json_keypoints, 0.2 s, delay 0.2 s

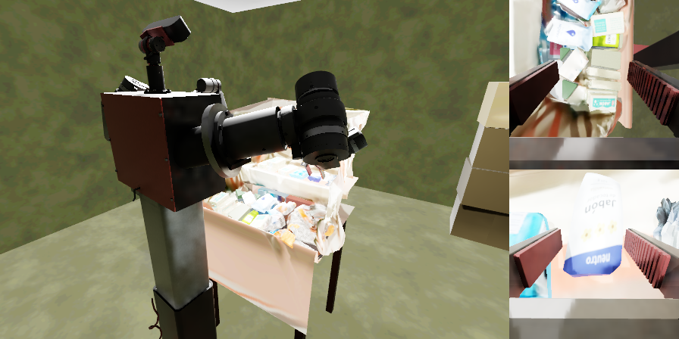R 707 -110 33, 53 -9 -84, -10 -99 5, 71. L 390 165 141, 0 -35 -94, -100 -8 3, 77. Camera -430 -635 506, 72 60 -34, 64 -77 0
{"right": {"points": [642.3, -99.4, 133.4, 710.9, -65.1, 30.5, 702.1, -155.6, 34.8]}, "left": {"points": [390.0, 206.0, 253.8, 341.4, 160.9, 142.8, 437.7, 168.3, 139.6]}}

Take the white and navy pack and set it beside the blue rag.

{"right": {"points": [620.8, -97.3, 166.7, 689.3, -62.9, 63.7, 680.5, -153.8, 68.1]}, "left": {"points": [390.0, 206.0, 253.8, 340.7, 160.8, 142.8, 438.3, 168.3, 139.6]}}
